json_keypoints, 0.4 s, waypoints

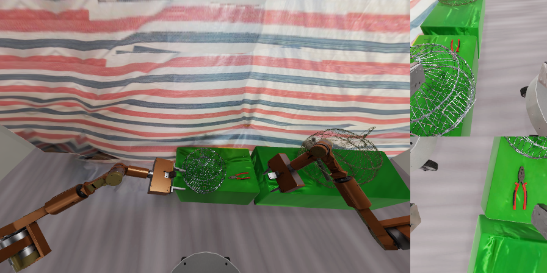R 554 -328 329, -3 30 -95, 99 15 1, 84. L 553 115 355, 6 -84 -53, -100 -6 -1, 84. Base. Camera 295 -2 998, 65 1 -76, 0 -100 0
{"right": {"points": [558.0, -364.1, 443.1, 503.0, -335.8, 327.9, 605.5, -320.5, 329.4]}, "left": {"points": [546.8, 216.6, 419.6, 501.6, 112.3, 355.0, 605.3, 118.5, 355.9]}, "base": [0.0, 0.0, 0.000]}

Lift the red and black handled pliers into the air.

{"right": {"points": [558.0, -364.2, 443.2, 503.1, -335.8, 328.0, 605.6, -320.5, 329.5]}, "left": {"points": [547.0, 216.6, 419.8, 501.8, 112.2, 355.2, 605.5, 118.5, 356.2]}, "base": [20.0, 0.0, 0.000]}
